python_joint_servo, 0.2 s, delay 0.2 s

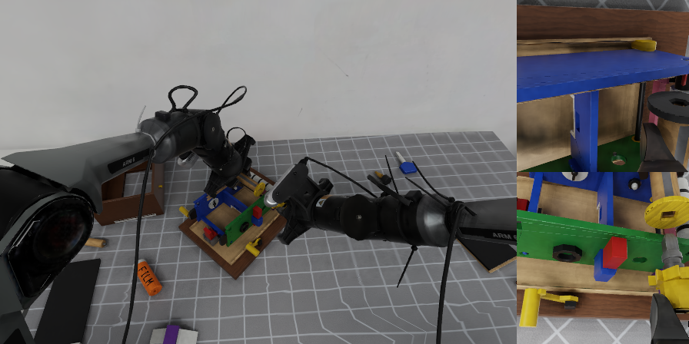R joints 43 103 -52 39 -5 -51, 340 -3 111, 55 45 -70, 74 -65 16, 17. L joints -24 116 -82 -10 41 -69, 422 88 111, 30 -28 -91, 68 -60 41, 19. Camera 11 38 597, 66 2 -75, 0 -100 -3
right.servo_j([0.742, 1.792, -0.900, 0.689, -0.090, -0.882])
right.gripper.move(0.017)
left.servo_j([-0.427, 2.022, -1.440, -0.177, 0.717, -1.208])
left.gripper.move(0.019)

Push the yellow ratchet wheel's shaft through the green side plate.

right.servo_j([0.744, 1.817, -0.851, 0.506, -0.192, -0.688])
right.gripper.move(0.000)
left.gripper.move(0.000)
